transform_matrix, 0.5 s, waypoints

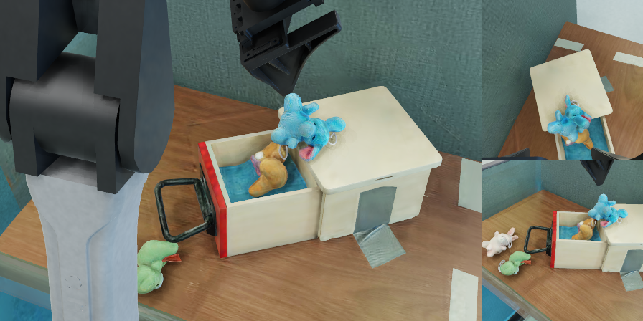R 404 -5 213, 36 -43 -82, -89 -44 -16, 74. Camera -181 -201 652, 67 27 -69, 38 -93 0
matrix: 0.289 -0.886 0.363 0.404 -0.789 -0.435 -0.434 -0.005 0.543 -0.160 -0.824 0.213; gripper: 0.074

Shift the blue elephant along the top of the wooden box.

matrix: 0.067 -0.984 0.164 0.405 -0.872 -0.137 -0.471 -0.008 0.486 -0.111 -0.867 0.190
